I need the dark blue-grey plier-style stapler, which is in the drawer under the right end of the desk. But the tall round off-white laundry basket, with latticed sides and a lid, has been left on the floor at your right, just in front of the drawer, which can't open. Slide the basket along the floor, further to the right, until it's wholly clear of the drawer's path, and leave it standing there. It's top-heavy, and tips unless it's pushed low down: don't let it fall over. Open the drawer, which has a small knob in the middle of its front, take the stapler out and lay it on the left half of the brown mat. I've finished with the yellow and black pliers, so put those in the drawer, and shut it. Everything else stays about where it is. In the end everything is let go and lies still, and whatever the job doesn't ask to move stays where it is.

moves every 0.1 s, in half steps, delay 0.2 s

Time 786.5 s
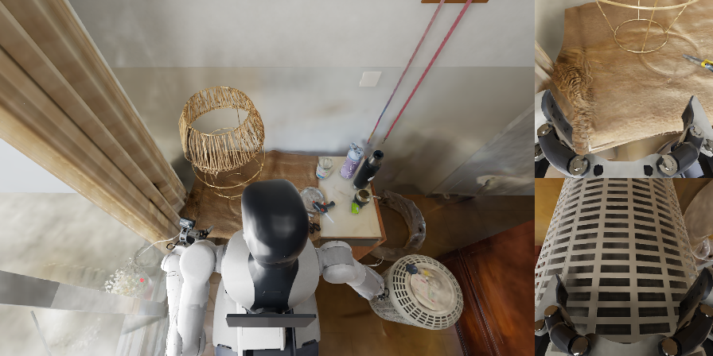C559 R664912297551586498501501600127e600786289 L412797366527529592596500471126e423754239

R508496499
R504498497
hold
hold
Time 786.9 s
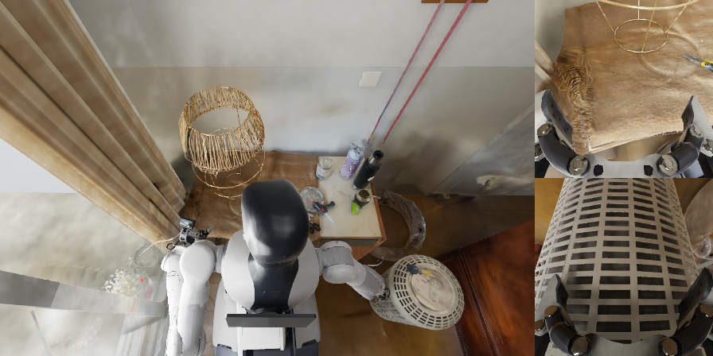C559 R665912296551586498502502600127e601785289 L412797366527529592596500471126e423754239

hold
R472488502501506508500
R442476507503514518500
R428476508504514524500
R415482512506514525500
R415478512506516527500
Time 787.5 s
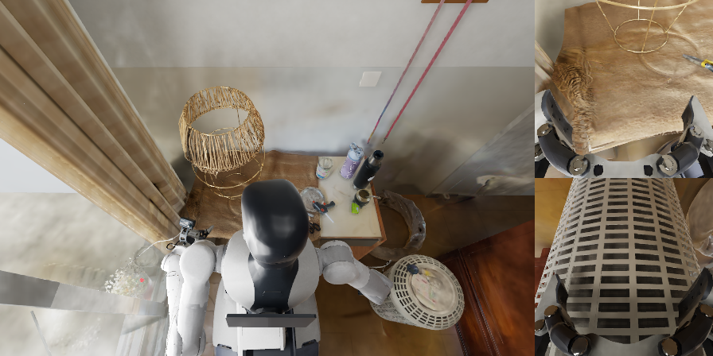C559 R662907297547588495509501600127e607778284 L412797366527529592596500471126e423754239

R429480511506512523500
R430474515510514525495
R422468517515520528495
R431462523521520529490
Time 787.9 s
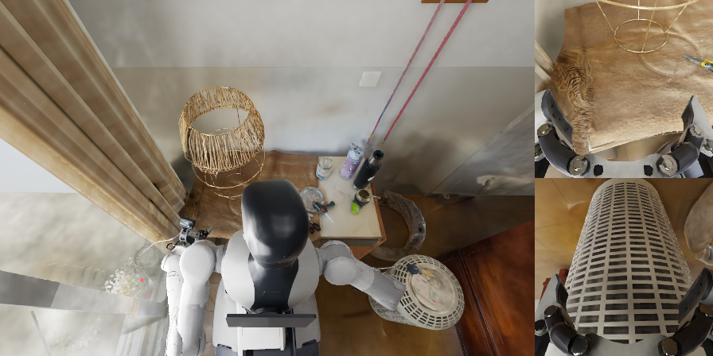C559 R649902300532594496520498598126e613768278 L412797366527529592596500471126e423754239

R439462522523520527492
R451462520524520524489
R455464521526520524492
R458466519524522522489
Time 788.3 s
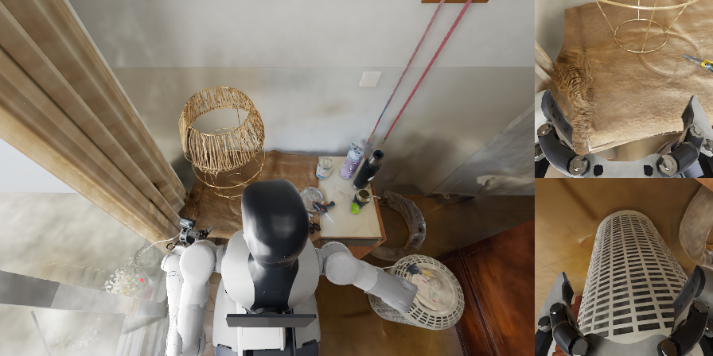C559 R640895304518598505534490594117e618758276 L412797366527529592596500471126e423754239

R460466519524522522493
R461464521526520524490
R462464518526520522493
R462466516526522522490
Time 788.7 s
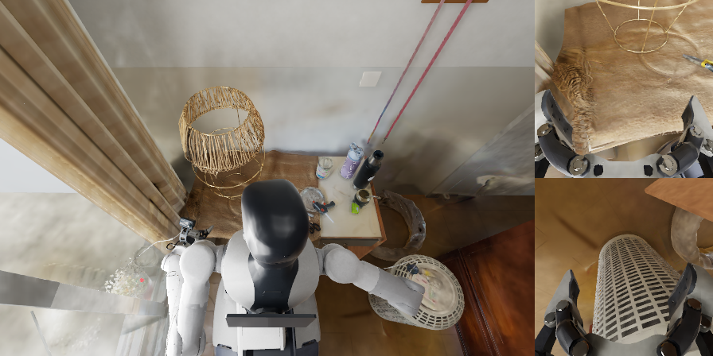C559 R633886311503597524551478583103e620750273 L412797366527529592596500471126e423754239

R462466518526522522493
R467466520526524522491
R467466520526524522494
R467464520528522522490
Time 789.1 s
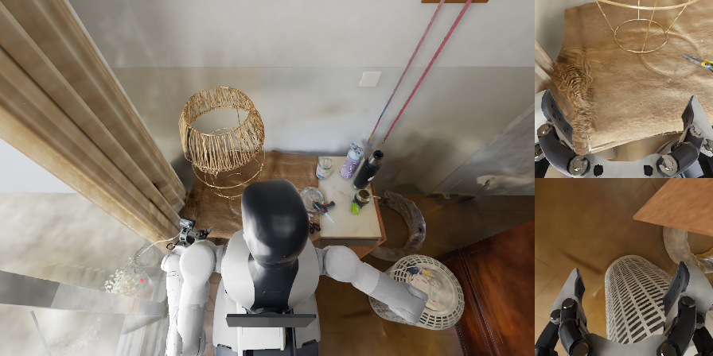C559 R627879315494591541566473570092e618747267 L412797366527529592596500471126e423754239

R465464522528522522493e461510446
R467464522526524522490e457516444
R468462527528524524493
R469460531530522522490
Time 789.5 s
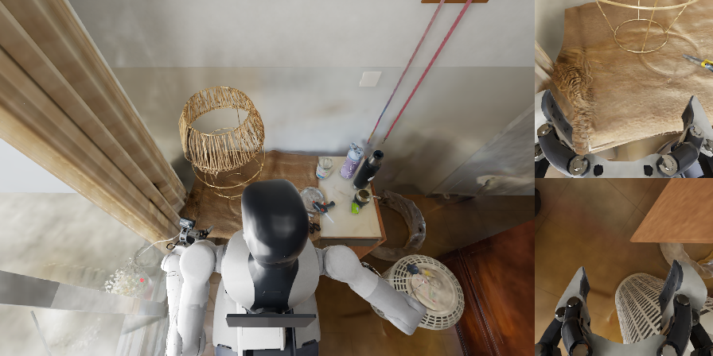C559 R621872319489581558580472554081e613747259 L412797366527529592596500471126e423754239

R468462527528522522493
R466462526528524522490e451522459
R466460528528524522493e445526458
R466458530530524524490
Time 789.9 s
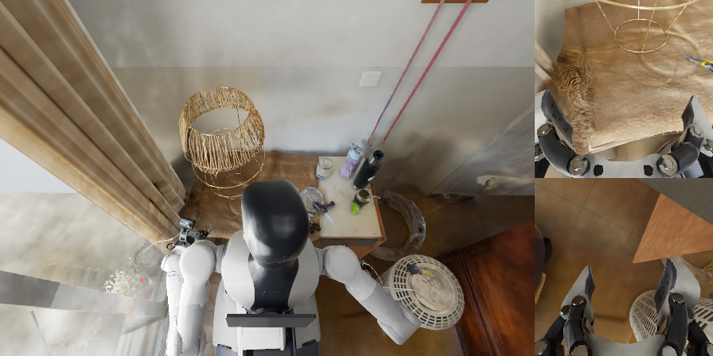C559 R616865324488567574590477536070e606750252 L412797366527529592596500471126e423754239

R469456533530524522493
R467458532528522522489
R462456530530522524492
R461454533530522524489e441526475
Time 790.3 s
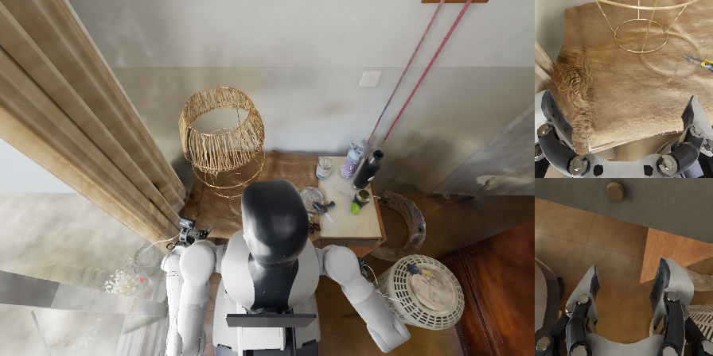C559 R611857329493550586597485517058e597754245 L412797366527529592596500471126e423754239

R460454531528524522492e437526474
R477468522518516513495
R489484510509506505500
R495494505
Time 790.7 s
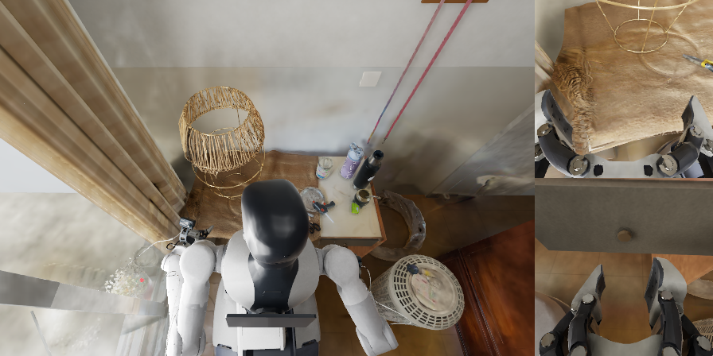C559 R605850334500534594600498501046e589758241 L412797366527529592596500471126e423754239

R494496503
R494496503
R496496501
R496496503
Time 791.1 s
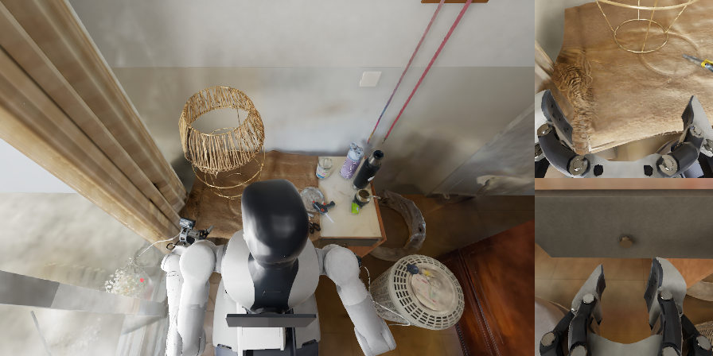C559 R605849335500532595600498500046e588759241 L412797366527529592596500471126e423754239

hold
hold
hold
hold
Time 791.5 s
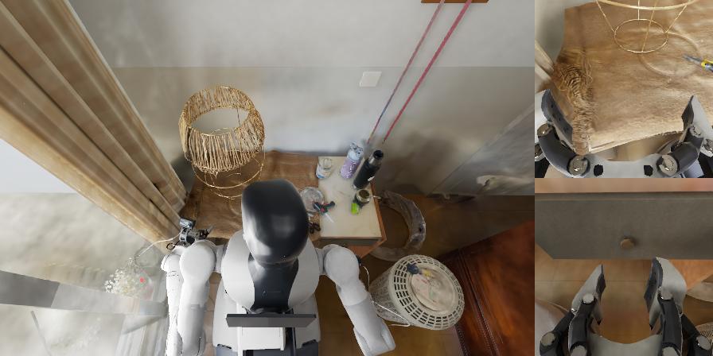C559 R604848335501531595600499499046e587759241 L412797366527529592596500471126e423754239

R499512520498500500500
R499522543496500501500
R500520553496500501494
R502516548496500501494
R500510540
R499504535
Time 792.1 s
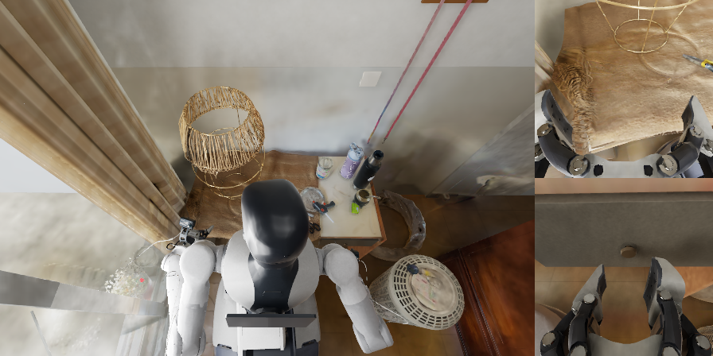C559 R604852343501534594600499499043e588763244 L412797366527529592596500471126e423754239

R500500526
R501498520
R502498510500498500460
R501498506500498500460
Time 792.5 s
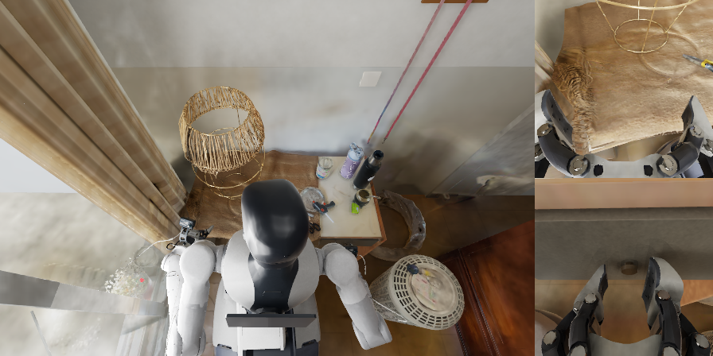C559 R604853348501535594600499499041e588766246 L412797366527529592596500471126e423754239

R503498506502500498473
R495498505502498500482
R495496505500498500482
R495496505500498502482
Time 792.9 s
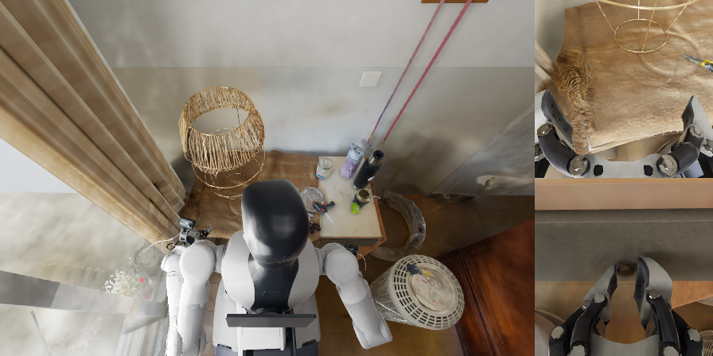C559 R605853349502535594600499499019e589766246 L412797366527529592596500471126e423754239

R494496485
R492498465
R492498440
R493498430
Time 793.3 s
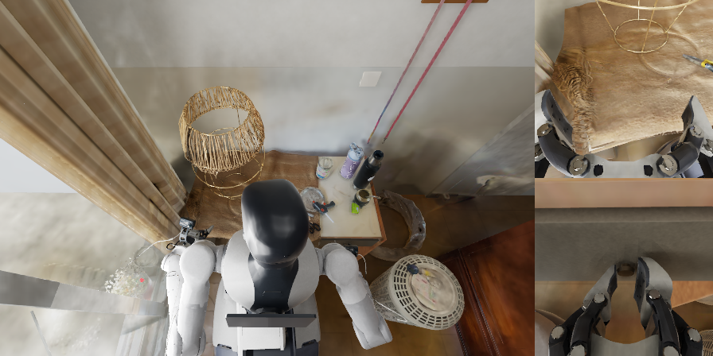C559 R605853347502535594600499499019e589765246 L412797366527529592596500471126e423754239

R493498432
R493498432e478480477
R492498428e476480478
R493498430
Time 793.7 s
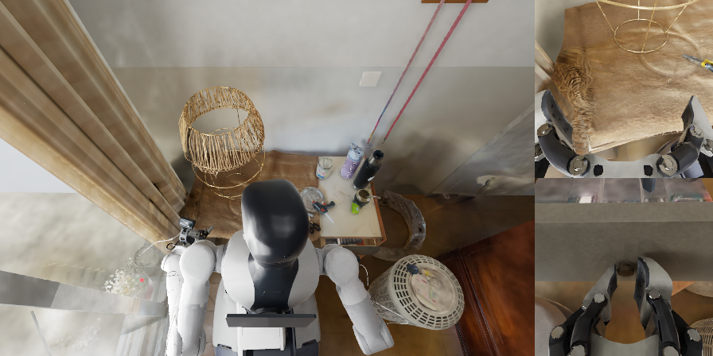C559 R604853335501535594600499499019e587761242 L412797366527529592596500471126e423754239

R493498430
R492498426
R492498428
R492498428
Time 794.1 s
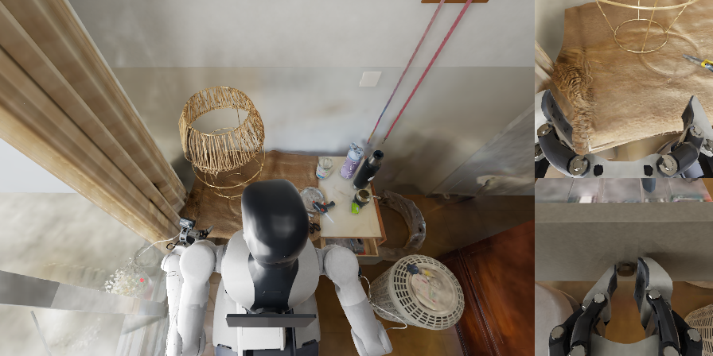C559 R604853321501535594600498499019e584758239 L412797366527529592596500471126e423754239

R493498430e478492487
R493498432e476494488
R493498459
R495498466
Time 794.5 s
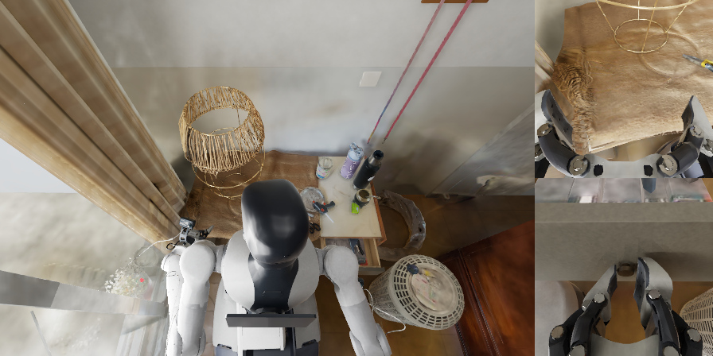C559 R604853307501535594600498499019e581756237 L412797366527529592596500471126e423754239

R493498467
R494498464
R493498471
R494498477
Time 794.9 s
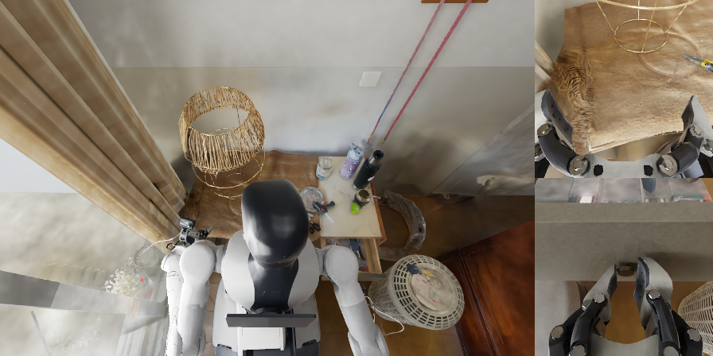C559 R604853301501535594600498499019e580755236 L412797366527529592596500471126e423754239

R495498479e483502495
R495498481e481504495
R495498483
R494498485
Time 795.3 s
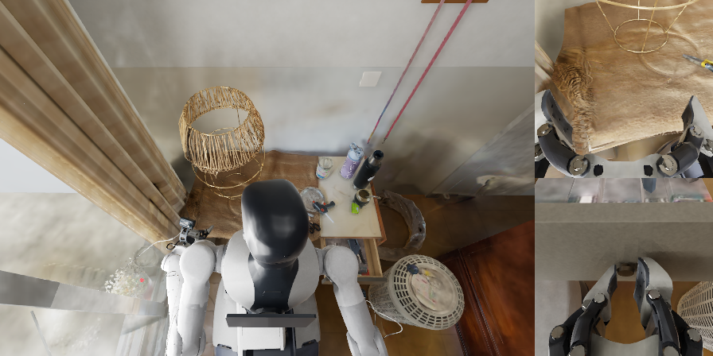C559 R604853296501535594600499500019e578755236 L412797366527529592596500471126e423754239

R494498487
R495498493
R493498497
R493498497
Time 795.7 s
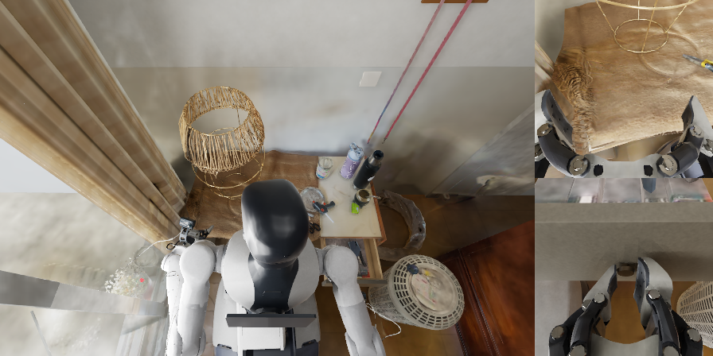C559 R604853294501535594600499499019e577756235 L412797366527529592596500471126e423754239

R493498497
R493498497
R494498499
R494498499
R494498499
R494498499
R494498499
R494498499
R494498499
R494498499
R494498499500500502518
R494498499500500502518
R496498499500500500515
R504500499
R504502497
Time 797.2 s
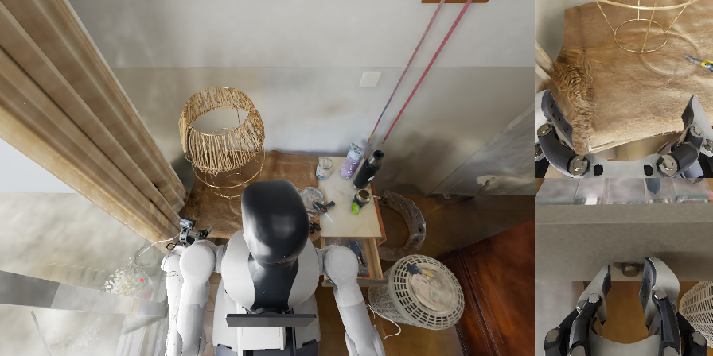C559 R602853294500535594600500500034e577756235 L412797366527529592596500471126e423754239

R504502497
hold
R502458488502500500518
R504416473502502500518
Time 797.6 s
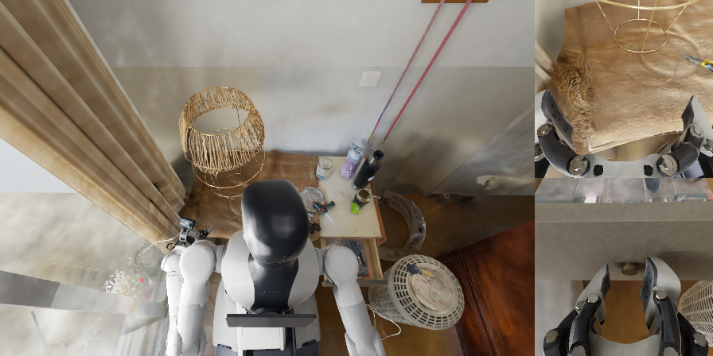C559 R603853293501535594600499500035e576754235 L412797366527529592596500471126e423754239

R509396491500502500523
R510396523500502502514
R515428556498498502513e403484479
R529458566496498499506e448506494
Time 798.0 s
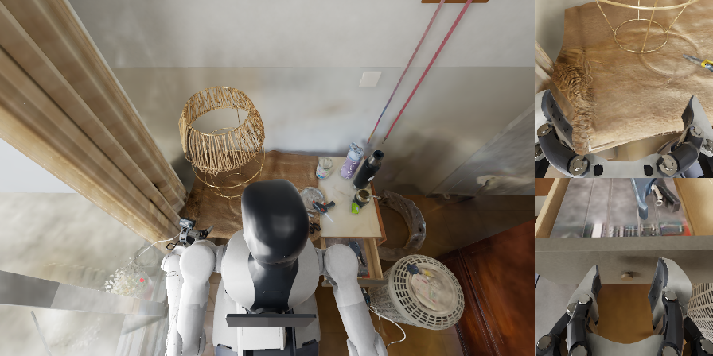C559 R603838292501535594600501499059e573744231 L412797366527529592596500471126e423754239

R525474577496492503500
R518486576490490504500
R516496576486488502500e501528506
R514496577486488502500e499538508
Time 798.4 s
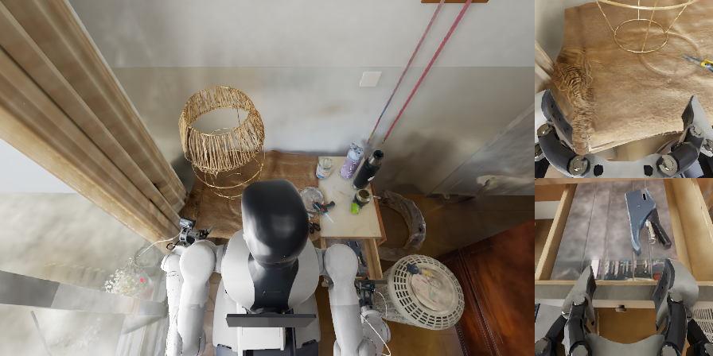C559 R607831304497540592600503501068e564743229 L412797366527529592596500471126e423754239

R521496578481492497500
R516500574473490494500
R506496552483492495500
R503496542485492494500e501526508
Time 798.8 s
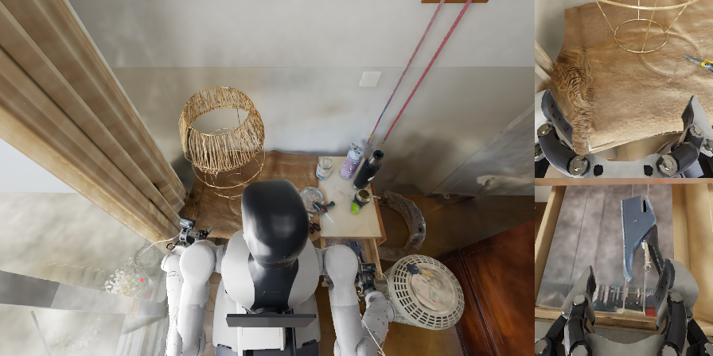C559 R610832318491554584600505507068e566747230 L412797366527529592596500471126e423754239

R506504538479494493500e502534510
R510494549483494493500
R505494532491496495500
R502498524493496497500e501522508
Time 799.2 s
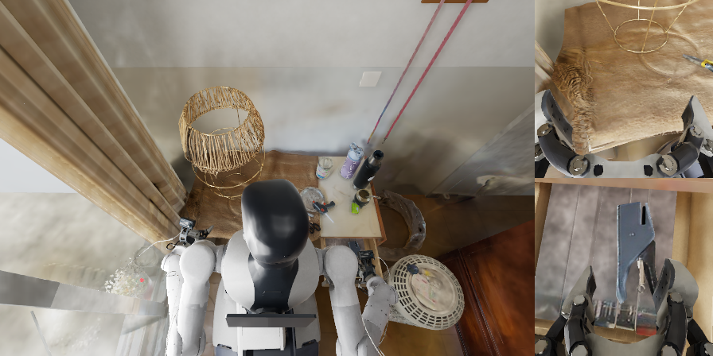C559 R612833326490566574599503511068e568750231 L412797366527529592596500471126e423754239

R503502520489498498500e500528510
R504496526493498497500
R504498522493498497500
R503500518493498497500
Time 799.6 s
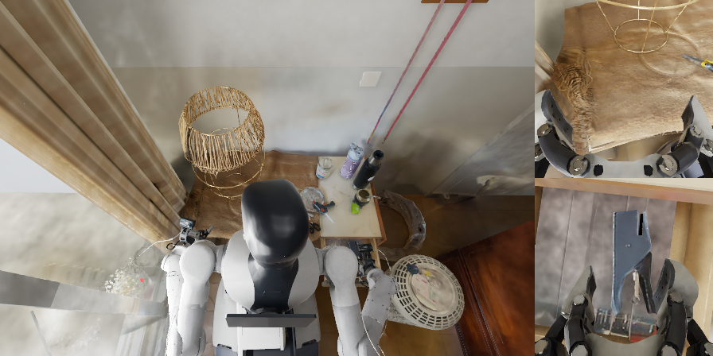C559 R612833330490572569599501513068e571754233 L412797366527529592596500471126e423754239

R501500518493496497500e506522511
R501500518494496499500e504526512
R501496520496498499500
R502498512
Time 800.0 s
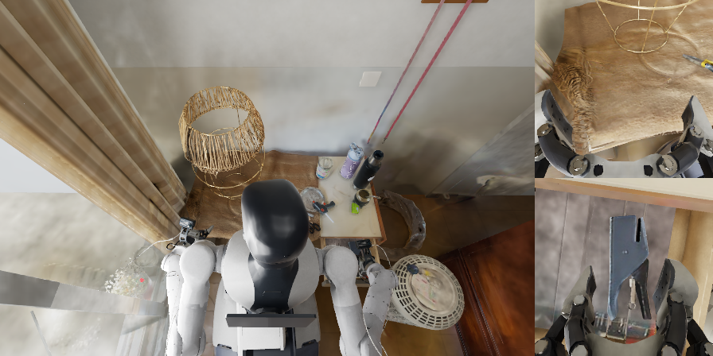C559 R613834332490576564599500515068e573755234 L412797366527529592596500471126e423754239

R499498506
hold
hold
R497518507496500501505
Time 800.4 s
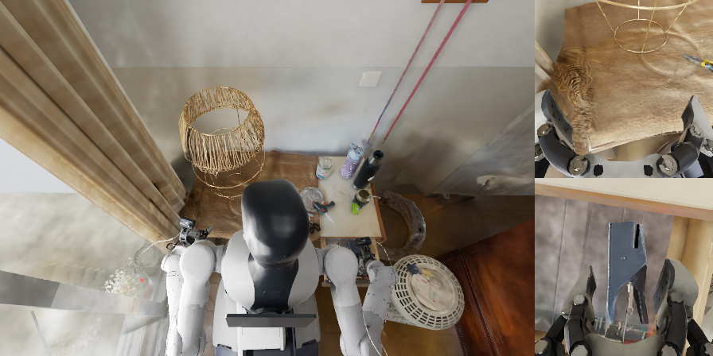C559 R613833334490577563599500515068e574758235 L412797366527529592596500471126e423754239

R496536511492498499505
R494538511490498500500
R494534511492498499500
R495524509494498499500e500524512
R495518507e498522511
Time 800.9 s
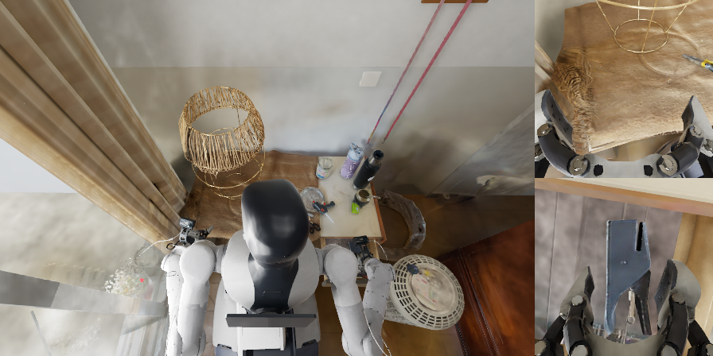C559 R613839336491581558599500516072e576760237 L412797366527529592596500471126e423754239

R497508507498500500460
R498504502500500500460
R498500502500500500460
R500500500500500500460
